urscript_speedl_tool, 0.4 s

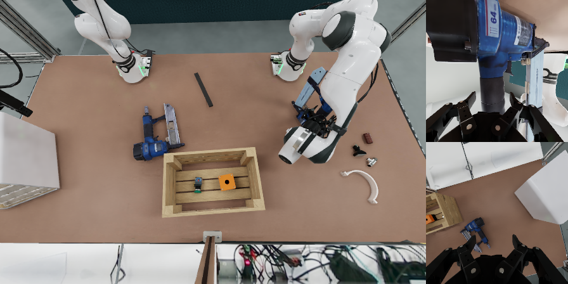R -595 432 258, -4 100 -6, -97 -2 26, 90. L 557 760 438, 69 2 73, -73 7 68, 85. Camera 937, -2 94 34, 100 2 0

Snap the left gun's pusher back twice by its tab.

speedl(in_tool([0.000, 0.000, 0.000, 0.00, 0.00, 0.00]), a=5) # right
rq_move(0) # right
speedl(in_tool([0.002, 0.011, -0.004, -1.23, 0.14, -0.09]), a=5) # left
rq_move(12) # left
